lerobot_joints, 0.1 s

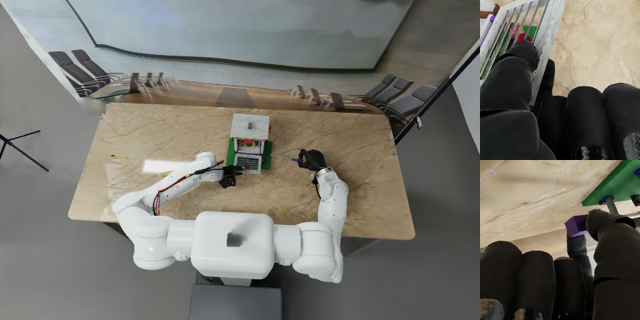R joints -94 -70 101 -86 -52 -29 13, 487 -269 100, 24 84 -49, -97 24 -8, 12, tips 13 -134 184, 14 -156 183, -3 -130 114, 11 -124 105, 25 -126 96. L joints 55 -53 -31 -109 -131 23 75, 409 2 134, 64 -74 -21, -30 1 -95, 8, tips -6 147 196, -9 153 182, -25 138 99, -4 131 97, 12 130 94. Camera -166 -34 1308, 47 3 -88, 5 -100 -1
{"right_j1.pos": -93.9, "right_j2.pos": -70.1, "right_j3.pos": 101.0, "right_j4.pos": -85.7, "right_j5.pos": -51.5, "right_j6.pos": -29.1, "right_j7.pos": 12.8, "right_grip.pos": 12, "right_thumb_x.pos": 13.3, "right_thumb_y.pos": -133.8, "right_thumb_z.pos": 183.9, "right_index_x.pos": 13.9, "right_index_y.pos": -155.5, "right_index_z.pos": 183.5, "right_middle_x.pos": -3.4, "right_middle_y.pos": -130.3, "right_middle_z.pos": 114.1, "right_ring_x.pos": 11.1, "right_ring_y.pos": -123.9, "right_ring_z.pos": 105.2, "right_little_x.pos": 25.0, "right_little_y.pos": -126.5, "right_little_z.pos": 96.5, "left_j1.pos": 54.9, "left_j2.pos": -52.5, "left_j3.pos": -30.8, "left_j4.pos": -108.6, "left_j5.pos": -130.9, "left_j6.pos": 22.8, "left_j7.pos": 75.1, "left_grip.pos": 8, "left_thumb_x.pos": -5.5, "left_thumb_y.pos": 147.4, "left_thumb_z.pos": 195.7, "left_index_x.pos": -9.2, "left_index_y.pos": 152.9, "left_index_z.pos": 182.4, "left_middle_x.pos": -24.7, "left_middle_y.pos": 138.2, "left_middle_z.pos": 98.8, "left_ring_x.pos": -3.8, "left_ring_y.pos": 130.5, "left_ring_z.pos": 97.4, "left_little_x.pos": 11.7, "left_little_y.pos": 129.6, "left_little_z.pos": 93.7}

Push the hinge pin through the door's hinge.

{"right_j1.pos": -91.0, "right_j2.pos": -68.8, "right_j3.pos": 98.8, "right_j4.pos": -83.4, "right_j5.pos": -50.1, "right_j6.pos": -32.7, "right_j7.pos": 14.4, "right_grip.pos": 0, "right_thumb_x.pos": 13.0, "right_thumb_y.pos": -133.9, "right_thumb_z.pos": 183.9, "right_index_x.pos": 13.8, "right_index_y.pos": -155.9, "right_index_z.pos": 183.7, "right_middle_x.pos": -3.4, "right_middle_y.pos": -130.3, "right_middle_z.pos": 114.1, "right_ring_x.pos": 11.1, "right_ring_y.pos": -123.9, "right_ring_z.pos": 105.2, "right_little_x.pos": 24.9, "right_little_y.pos": -126.5, "right_little_z.pos": 96.4, "left_j1.pos": 54.9, "left_j2.pos": -52.5, "left_j3.pos": -30.8, "left_j4.pos": -108.6, "left_j5.pos": -130.9, "left_j6.pos": 22.8, "left_j7.pos": 75.1, "left_grip.pos": 0, "left_thumb_x.pos": -6.1, "left_thumb_y.pos": 147.5, "left_thumb_z.pos": 195.8, "left_index_x.pos": -9.4, "left_index_y.pos": 153.3, "left_index_z.pos": 182.7, "left_middle_x.pos": -24.7, "left_middle_y.pos": 138.2, "left_middle_z.pos": 98.8, "left_ring_x.pos": -3.8, "left_ring_y.pos": 130.5, "left_ring_z.pos": 97.4, "left_little_x.pos": 11.7, "left_little_y.pos": 129.6, "left_little_z.pos": 93.7}
